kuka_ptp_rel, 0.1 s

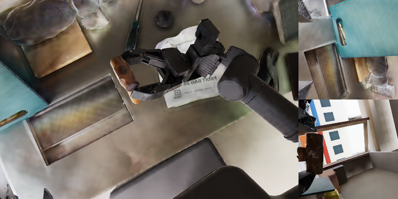R joints 1 -28 16 -109 -57 5 61, 370 -11 307, 10 89 44, 96 2 -26, 78. L joints 56 9 46 -161 22 49 -36, 262 327 169, 77 -23 -60, -29 -96 0, 108. Camera 202 11 944, 15 -8 -99, -46 -89 0

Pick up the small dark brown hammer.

R: PTP_REL {A1 -0.08, A2 0.07, A3 0.12, A4 0.13, A5 0.01, A6 -0.07, A7 0.02}
R: GRIP(37.3)
